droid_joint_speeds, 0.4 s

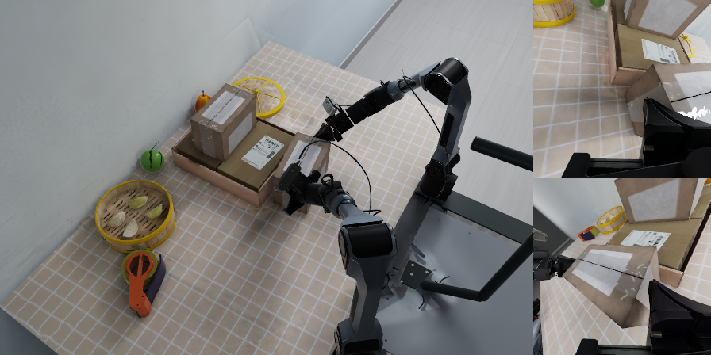R joints -11 100 -42 90 50 -109, 370 -204 101, 54 67 -51, 55 -74 -39, 0. L joints -50 100 -57 71 22 -112, 341 3 103, 67 -28 -69, -12 -95 28, 0. Camera 1 692 1140, 32 -53 -79, -85 -52 0

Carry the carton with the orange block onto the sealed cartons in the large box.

[0.00, -0.09, -0.01, -0.08, 0.04, 0.13, 1.00, -0.01, -0.05, -0.02, -0.17, 0.05, 0.16, 1.00]
